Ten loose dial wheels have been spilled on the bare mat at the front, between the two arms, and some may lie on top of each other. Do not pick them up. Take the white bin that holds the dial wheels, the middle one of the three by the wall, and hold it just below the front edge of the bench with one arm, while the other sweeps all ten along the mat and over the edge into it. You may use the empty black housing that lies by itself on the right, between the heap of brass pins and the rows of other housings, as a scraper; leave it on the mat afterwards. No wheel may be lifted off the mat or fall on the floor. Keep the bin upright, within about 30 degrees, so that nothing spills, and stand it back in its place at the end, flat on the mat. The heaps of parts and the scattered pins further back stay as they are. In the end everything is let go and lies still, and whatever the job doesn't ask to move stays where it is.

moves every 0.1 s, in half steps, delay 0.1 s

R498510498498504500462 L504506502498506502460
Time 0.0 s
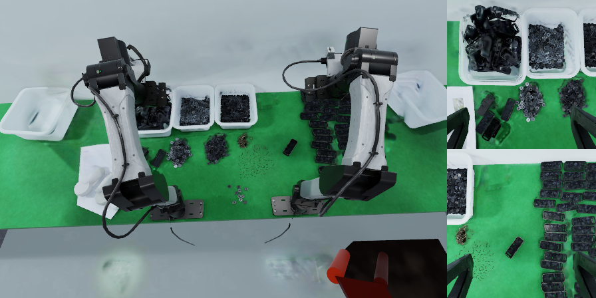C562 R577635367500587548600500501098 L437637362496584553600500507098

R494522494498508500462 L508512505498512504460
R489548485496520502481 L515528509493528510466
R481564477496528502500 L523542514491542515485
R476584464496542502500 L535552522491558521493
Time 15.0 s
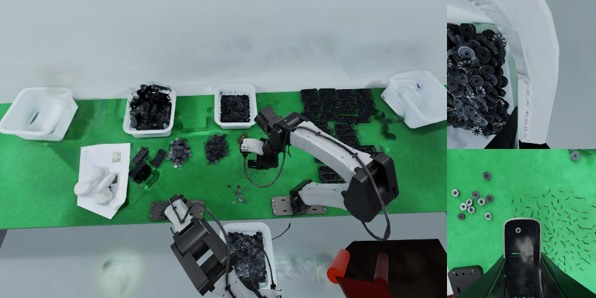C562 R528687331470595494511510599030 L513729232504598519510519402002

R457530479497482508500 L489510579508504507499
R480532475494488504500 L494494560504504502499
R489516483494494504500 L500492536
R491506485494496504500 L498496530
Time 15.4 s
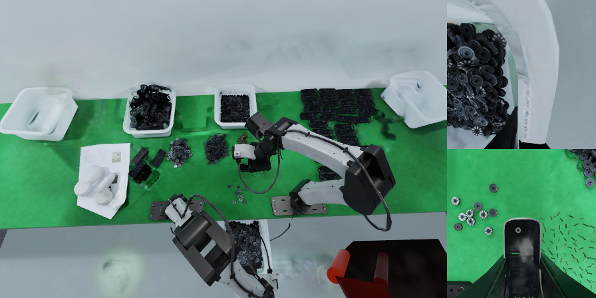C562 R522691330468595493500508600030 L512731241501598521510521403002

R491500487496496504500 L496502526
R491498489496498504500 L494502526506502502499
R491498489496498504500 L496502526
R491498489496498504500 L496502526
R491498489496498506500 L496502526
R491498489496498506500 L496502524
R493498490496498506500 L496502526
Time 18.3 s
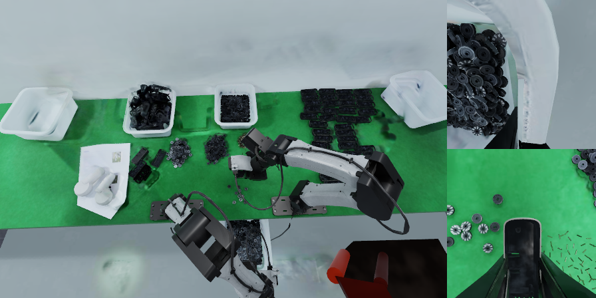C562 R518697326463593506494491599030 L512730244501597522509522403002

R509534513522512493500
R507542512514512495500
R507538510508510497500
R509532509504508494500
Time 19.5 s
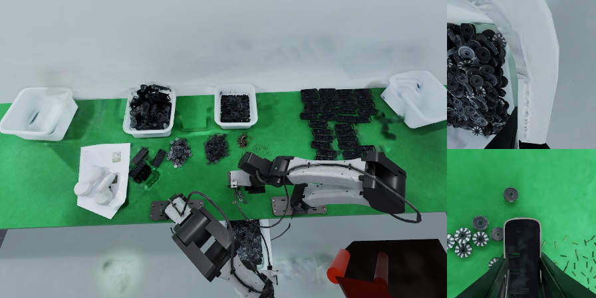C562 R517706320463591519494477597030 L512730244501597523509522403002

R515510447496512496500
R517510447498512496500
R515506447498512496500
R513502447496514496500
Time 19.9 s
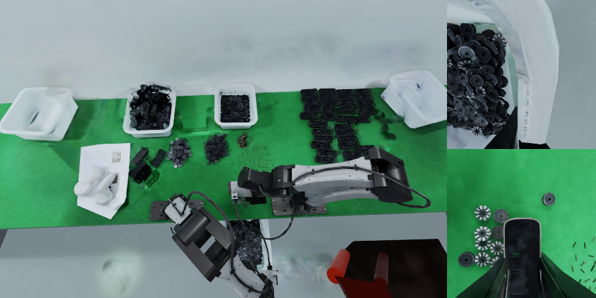C562 R517706309462591519493477597030 L512730244501597523509522403002

R511500449496514496500
R510496443494512496500
R506494440492510497500
R500494442494512500500
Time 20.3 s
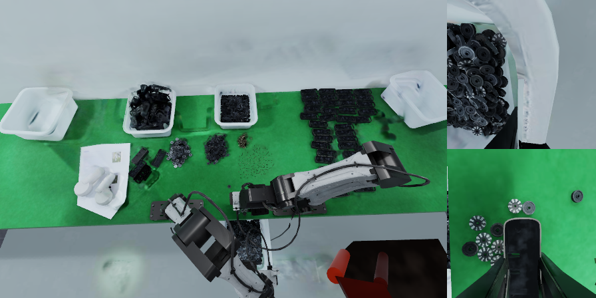C562 R519706300464591520494476597030 L512730244501597523509522403002

R498494442494512502500
R498494438494512502500
R500496436490510499500
R498496434490510499500
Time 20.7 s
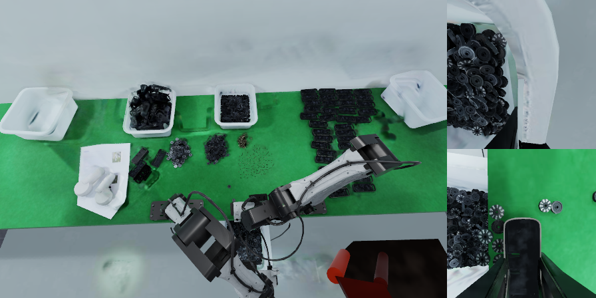C562 R519706293464590523495474596030 L512730244501597523509522403002

R498496442488508499500
R497496450488508501500
R494478474492508503500
R489466485494508504500
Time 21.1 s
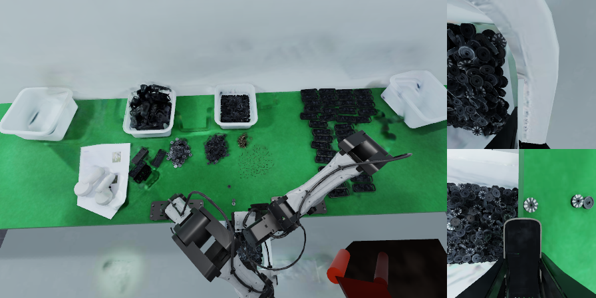C562 R521707286467592520495477597030 L512730244501597523509522403002

R482436503496506506500
R473412512497504510500
R460412535489502513500
R454426555483498513500
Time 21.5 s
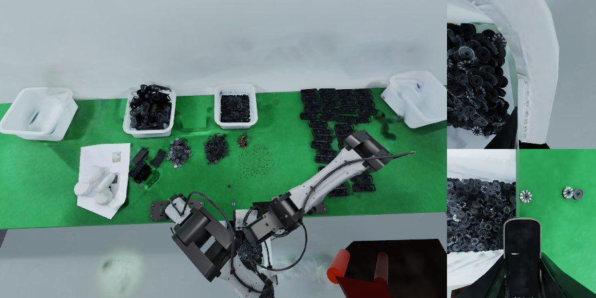C562 R522701287470594519497479598030 L512730244501597523509522403002

R465448552488492507500
R469454550488482505500
R466456556486480503500
R462452568484480505500
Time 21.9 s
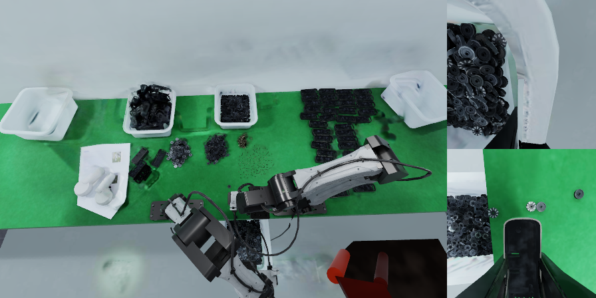C562 R518695298470595512502488599030 L512730244501597523509522403002

R467458542488478507500
R469462542488476505500
R468460554486478505500
R461454572484482507500
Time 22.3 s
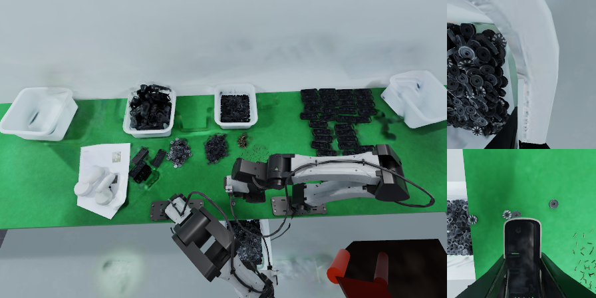C562 R515692307470595502499497600030 L512730244501597523509522403002

R467462548489482509500
R467468548487480509500
R470472554486484507500
R468472564488486507500
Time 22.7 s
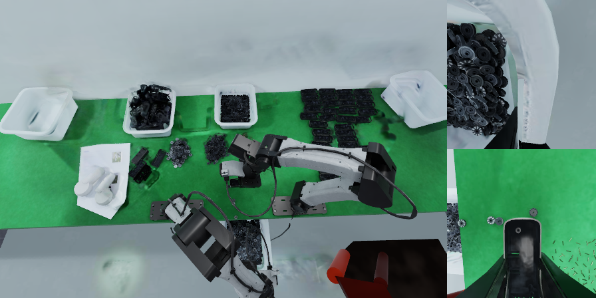C562 R512689318471595491496509600030 L512730244501597523509522403002

R473474542493486510500
R478484535497488510500
R482494531499492508500
R486500535502496506500
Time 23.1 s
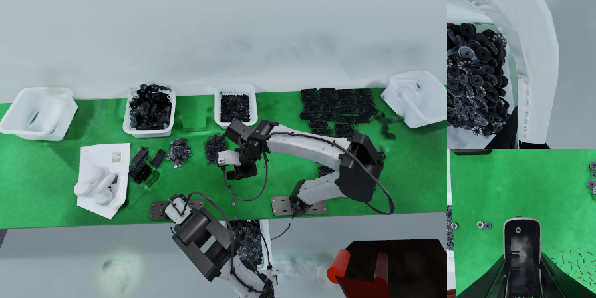C562 R510689323470594485492513599030 L512730244501597523509522403002

R486498533504496506500
R484496533506498506500
R484494529506498506500
R486496527504498504500
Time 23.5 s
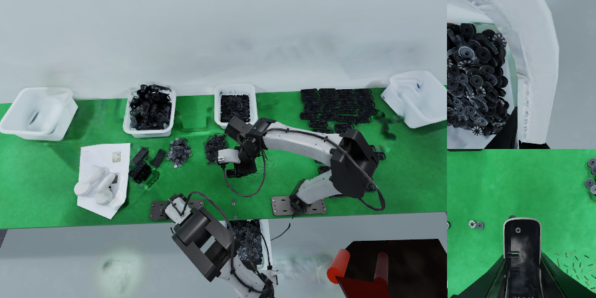C562 R509692326470594484490514599030 L512730244501597523509522403002

R488498527504500504500
R488500527504500504500
R488496523506500506500
R491494519
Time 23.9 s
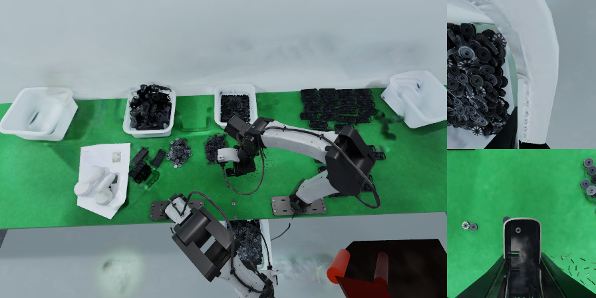C562 R508693328470594484490514599030 L512730244501597523509522403002

R493492516
R495494514
R495494514
R495494514
R495494512
R495494512
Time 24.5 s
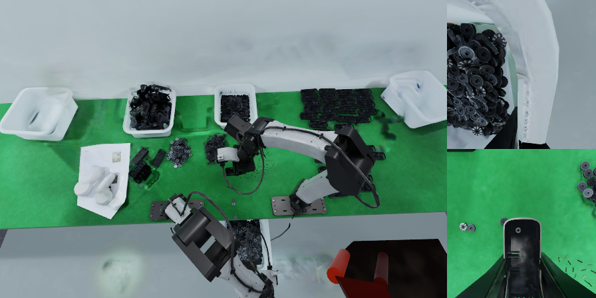C562 R508693328469594484489513599030 L512730244501597523509522403002

R495494512
R495494512
R495494510
R493494510
R493494510
R493494510
R493494510
R493494510
R495494510
R493492508
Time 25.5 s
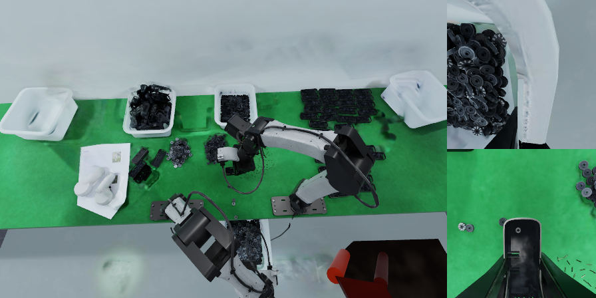C562 R508693329469594484490513599030 L512730244501597523509522403002

R495492508
R496492506
R496494506
R496494504
R496494506
R496494504
R496494506
R496494506
R496494504
R496494504
R496494504
R494496504504500502500
R492500503508500503500
R486508499520500501500
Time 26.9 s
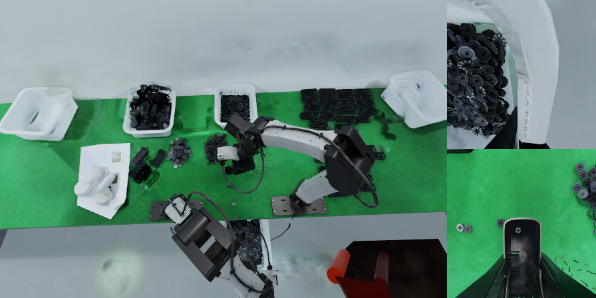C562 R508693329468593485489512599030 L512730244501597523509522403002

R488518495528502500500
R497532486534504498500
R505540486538506496500
R511540491536508494500
